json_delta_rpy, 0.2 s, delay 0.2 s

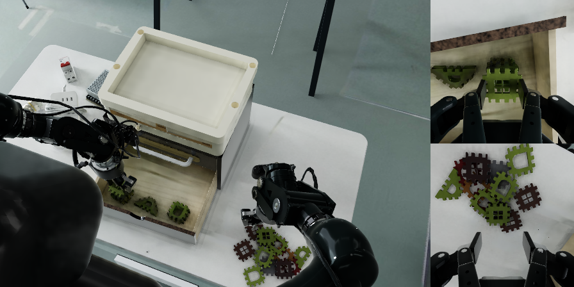R 378 -240 104, 3 1 -100, -39 92 -1, 61. L 349 182 83, -1 1 -100, 15 99 1, 47. Camera 7 -235 1115, 47 17 -86, 35 -94 0

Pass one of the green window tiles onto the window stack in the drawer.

{"right": {"position": {"x": 0.3, "y": 1.1, "z": -7.4}, "rotation": {"roll": 0.3, "pitch": -0.1, "yaw": 0.0}}, "left": {"position": {"x": 0.1, "y": -0.2, "z": -4.0}, "grip": 0.42}}
